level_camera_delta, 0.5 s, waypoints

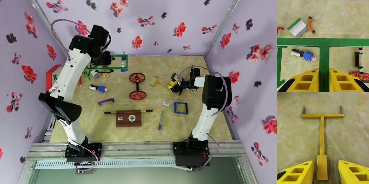R 236 828 537, -72 60 35, 43 -2 90, 35. L -185 552 512, -1 87 49, 100 0 2, 12. Camera 847, 0 86 50, 100 0 0

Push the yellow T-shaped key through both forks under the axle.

R498506495498501501501 L500500500500500500488
